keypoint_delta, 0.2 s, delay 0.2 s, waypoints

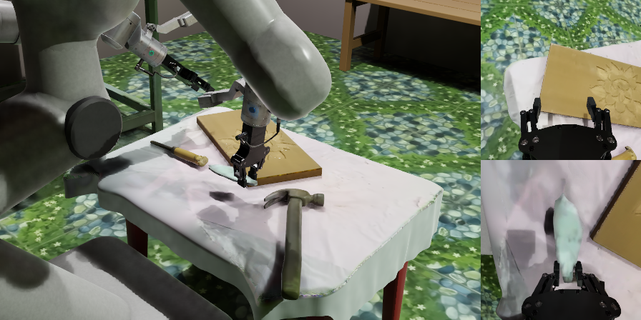R 18 599 1033, -10 99 10, 67 -1 74, 23. L -93 545 1384, 69 67 27, 51 -20 -83, 69. Camera 657, 0 48 88, 100 -1 0

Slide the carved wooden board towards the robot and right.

R500500501504500504496500493 L524515522501498491504505491
